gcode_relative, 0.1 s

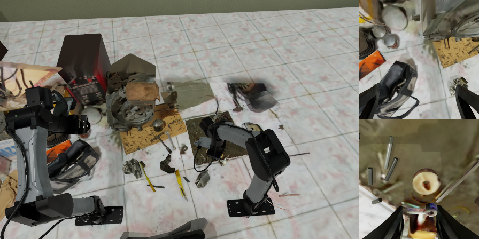R 246 -213 17, -4 -9 -100, 89 -46 1, 43. L 276 369 299, 46 -1 -89, -3 -100 0, 98. Camera -151 -30 929, 57 -1 -82, -5 -100 -2

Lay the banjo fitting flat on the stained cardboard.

T1 G91 G1 X-0.1 Y0.0 Z6.9 A0.2 B-0.4 C0.0 S42.8
